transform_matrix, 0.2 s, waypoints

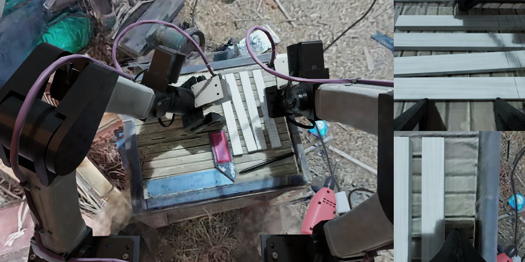R 344 -184 17, 44 9 -89, 17 -99 -2, 0. L 328 -45 12, 15 -76 -63, -98 -18 -2, 60. Camera 2 -2 698, 36 1 -93, -1 -100 -1
right matrix: 0.883 0.171 0.437 0.344 0.143 -0.985 0.095 -0.184 0.447 -0.021 -0.894 0.017; gripper: 0.000
left matrix: 0.096 -0.984 0.148 0.328 -0.623 -0.176 -0.763 -0.045 0.777 -0.019 -0.630 0.012; gripper: 0.060

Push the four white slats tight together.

right matrix: 0.885 0.156 0.439 0.338 0.131 -0.988 0.088 -0.180 0.447 -0.020 -0.894 0.011
left matrix: 0.097 -0.984 0.147 0.327 -0.623 -0.175 -0.763 -0.045 0.776 -0.018 -0.630 0.012
